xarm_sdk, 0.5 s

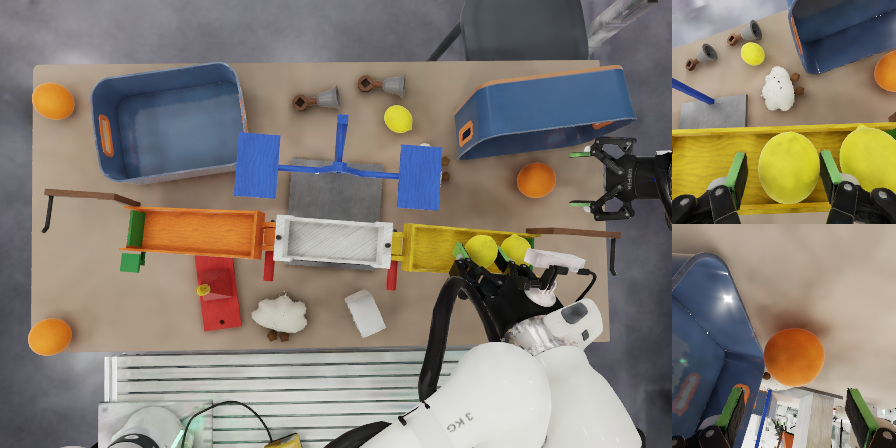R 570 -472 87, 10 67 -74, -98 -8 -20, 83. L 438 -251 202, 65 16 -74, -8 -96 -27, 62. Camera 460 -8 931, 3 -2 -100, -1 -100 2
right.set_servo_cartesian([569.8, -471.6, 86.8, -164.8, 40.1, -75.3])
right.set_gripper_position(847)
left.set_servo_cartesian([437.9, -251.0, 202.3, -159.9, -38.0, -17.3])
left.set_gripper_position(636)

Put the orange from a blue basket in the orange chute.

right.set_servo_cartesian([577.9, -455.3, 48.8, -164.7, 40.0, -75.3])
right.set_gripper_position(850)
left.set_servo_cartesian([385.4, -249.5, 278.1, -162.4, -34.1, -24.8])
left.set_gripper_position(408)
